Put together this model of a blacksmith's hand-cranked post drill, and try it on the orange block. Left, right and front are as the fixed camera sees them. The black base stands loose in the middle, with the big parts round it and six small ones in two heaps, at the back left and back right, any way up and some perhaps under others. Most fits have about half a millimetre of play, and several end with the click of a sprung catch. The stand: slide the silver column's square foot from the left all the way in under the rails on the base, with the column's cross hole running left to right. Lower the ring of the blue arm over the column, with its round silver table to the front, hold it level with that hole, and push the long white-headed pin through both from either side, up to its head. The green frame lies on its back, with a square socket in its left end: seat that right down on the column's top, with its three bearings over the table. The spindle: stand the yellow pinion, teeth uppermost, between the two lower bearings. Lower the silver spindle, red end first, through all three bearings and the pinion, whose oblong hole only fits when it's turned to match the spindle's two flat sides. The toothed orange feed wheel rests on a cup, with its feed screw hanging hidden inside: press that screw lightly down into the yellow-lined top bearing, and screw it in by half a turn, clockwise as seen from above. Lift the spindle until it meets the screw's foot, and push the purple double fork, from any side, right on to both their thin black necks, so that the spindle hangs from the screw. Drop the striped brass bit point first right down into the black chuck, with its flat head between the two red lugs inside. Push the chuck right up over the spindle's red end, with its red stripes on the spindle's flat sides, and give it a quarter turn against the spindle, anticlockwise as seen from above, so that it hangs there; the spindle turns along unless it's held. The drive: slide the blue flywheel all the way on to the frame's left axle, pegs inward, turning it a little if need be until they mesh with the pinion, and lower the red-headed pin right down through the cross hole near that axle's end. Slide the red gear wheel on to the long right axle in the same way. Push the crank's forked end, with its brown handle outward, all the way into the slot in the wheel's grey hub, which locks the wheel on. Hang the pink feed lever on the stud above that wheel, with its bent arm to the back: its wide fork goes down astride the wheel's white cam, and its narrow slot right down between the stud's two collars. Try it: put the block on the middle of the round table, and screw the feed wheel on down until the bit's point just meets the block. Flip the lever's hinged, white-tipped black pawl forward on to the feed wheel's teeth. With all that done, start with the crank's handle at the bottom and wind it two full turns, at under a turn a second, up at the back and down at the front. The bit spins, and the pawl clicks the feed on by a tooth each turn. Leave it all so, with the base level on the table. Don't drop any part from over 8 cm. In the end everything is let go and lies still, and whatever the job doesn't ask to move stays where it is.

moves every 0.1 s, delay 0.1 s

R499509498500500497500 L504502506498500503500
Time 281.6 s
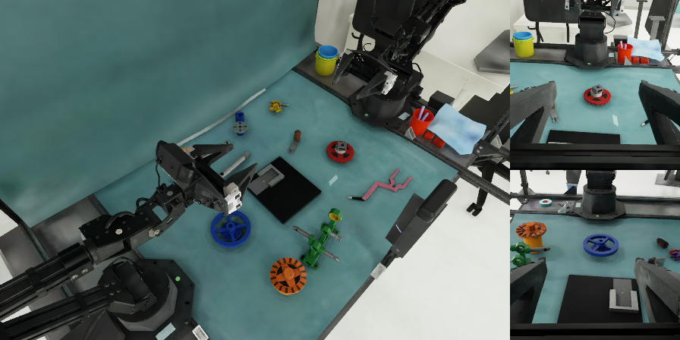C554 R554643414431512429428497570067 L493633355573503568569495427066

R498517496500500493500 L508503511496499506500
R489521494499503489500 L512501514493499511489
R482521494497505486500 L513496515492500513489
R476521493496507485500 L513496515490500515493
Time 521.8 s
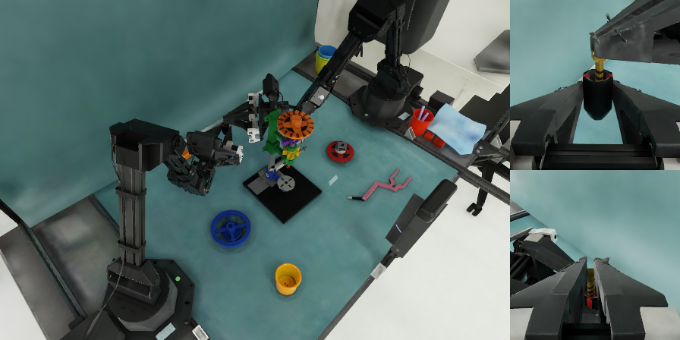C554 R477675421401510500500500600004 L478682422528500596596500472022

hold
hold
hold
R500500502
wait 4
R500500501500500499514 L507500487500504501490
R500500501500500499513 L514501473499508502490
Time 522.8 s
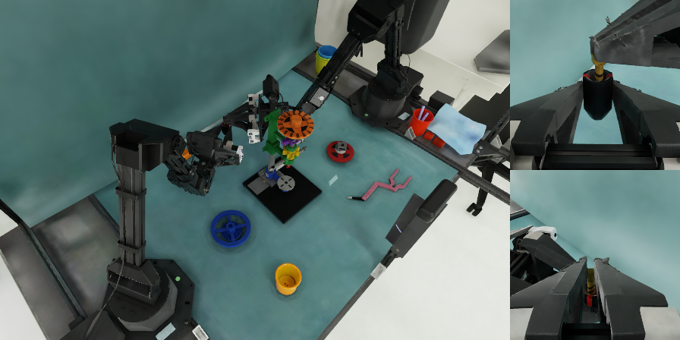C554 R477675421401510500500500600006 L478682421529499596596500471022

R500500501500500500509 L519502463499511502490
L525505459499514503490
L524505462499513502490
R509496504 L523505463498513502490
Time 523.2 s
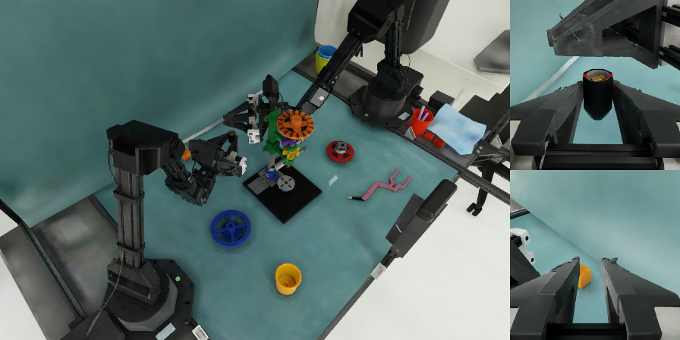C554 R477675421401511500500500600015 L485681410542500591591502458022

R517494506 L522505461498513502490
R522490508 L522504461499513502490
R527488505499498500540 L523506461499514501490
R531489501499496500540 L524506460499515501490
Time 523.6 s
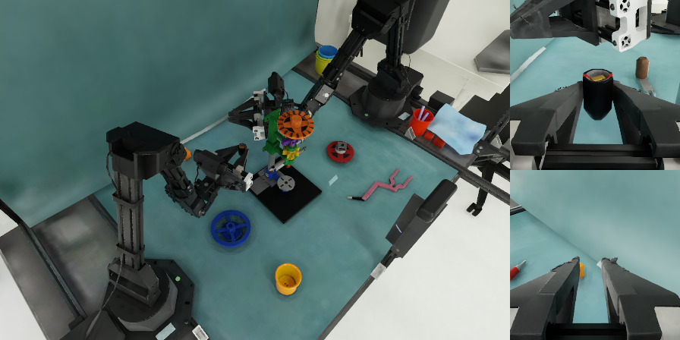C554 R482674424401511500500499600029 L493681398556500583583503444022

R532491499500495500526 L524506461498514501490
R535493493501493500507 L524508461498514501490
R538497489501491499500 L526509461497515501490
R537497486501489499500 L524511463497514501490
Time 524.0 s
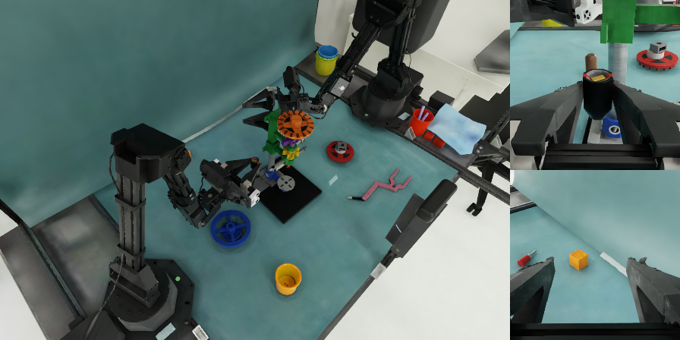C554 R493672422401512493493499600055 L502681386569500572572503431022

R539499485501488499500 L524510472497513501490
R540501483502487499500 L526508479498511501490
R542502481502486498500 L526508484499510501490
R529502487501490499500 L519509489498507501490
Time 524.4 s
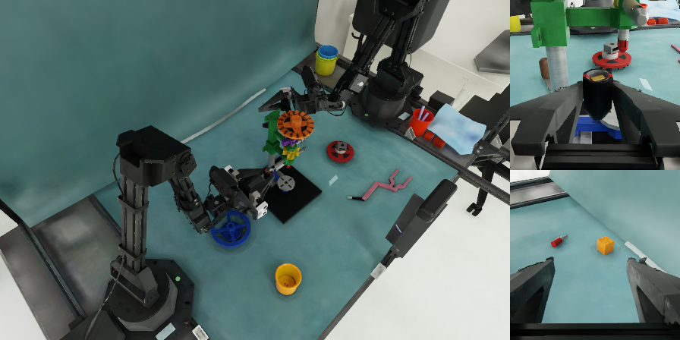C554 R506671417403513479478497598055 L511681378579498562562503422022

R528503487501490498500 L515510498498503501490
R533505485501488498500 L514510506498501502490
R539505482501486498500 L516510510497500502490
R542506479502484498500 L516509509
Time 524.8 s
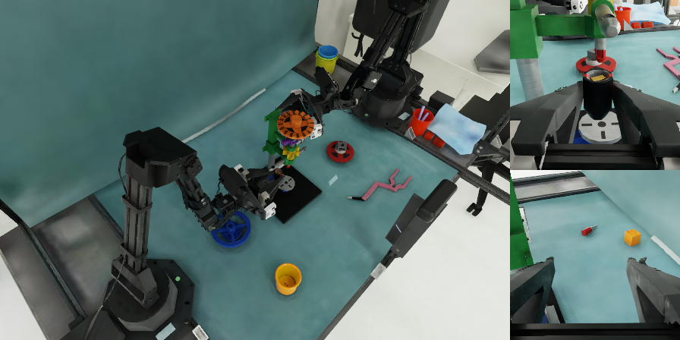C554 R516671412407514466465497594055 L517681380580498560560503420022

R542505480501484498500 L515509510498500501490
R539506482501485498500 L514509509
R534506484501487498500 L509508505
R528506487502489498500 L506507502
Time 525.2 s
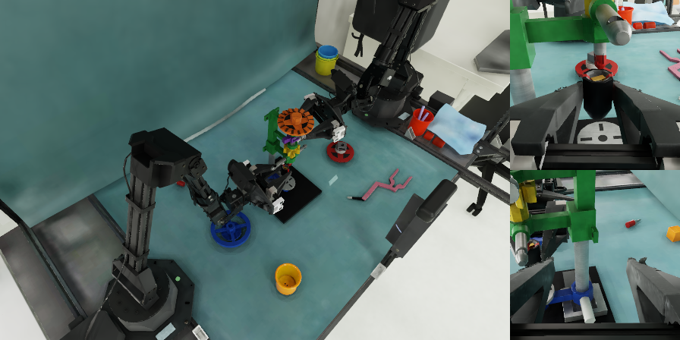C554 R529671405414515450450497586055 L521681383580498560560503420022

R524507490502491498500 L503509499
R520507492501492498500 L501508499
R517506494501494498500 L501509498
R514506495501495499500 L501509498
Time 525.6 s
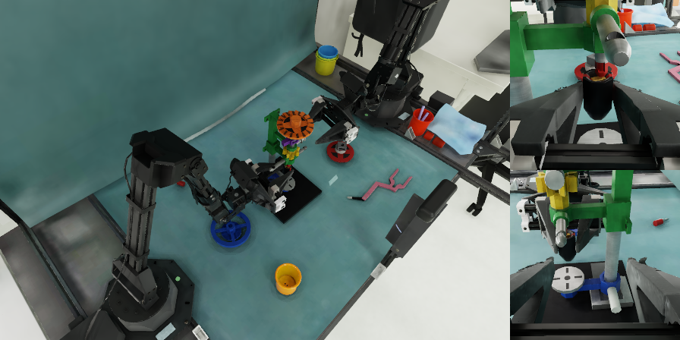C554 R535671401419515443442497581055 L521681383580498560560503420022

R512506495501495499500 L501507498
R511506496501496499500 L500504499
R511507496501496499500 L499502500
R511505495501496499500
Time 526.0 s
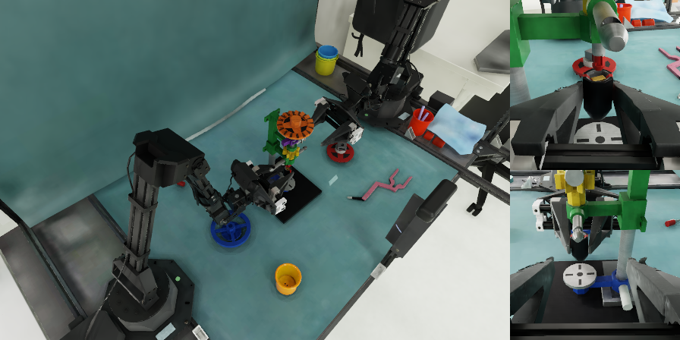C554 R538671399422515439438497579055 L522683383580500560560503420022

R509506497501497499500
R507506499
R505506500
R504506501
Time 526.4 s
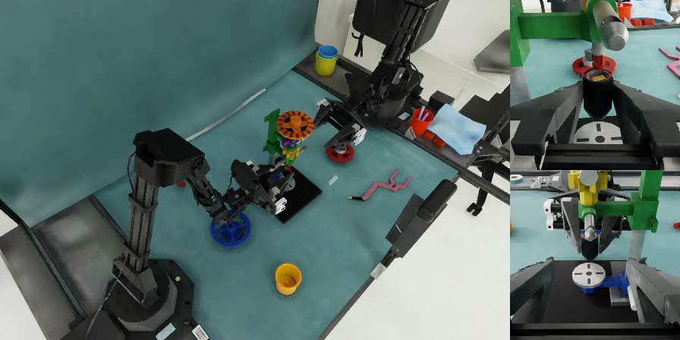C554 R539671398423515437436497577055 L522683383580500560560502420022

R503506501
R503506501
R503506501
R503506501
R502505500
R501503501
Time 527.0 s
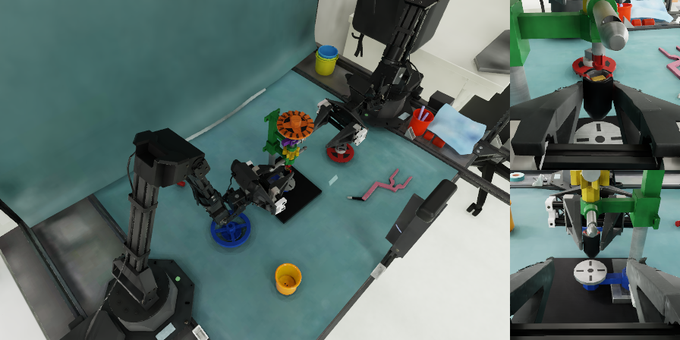C554 R540672398424516437436497577055 L522683383580500560560502420022

R501503500
hold
hold
hold
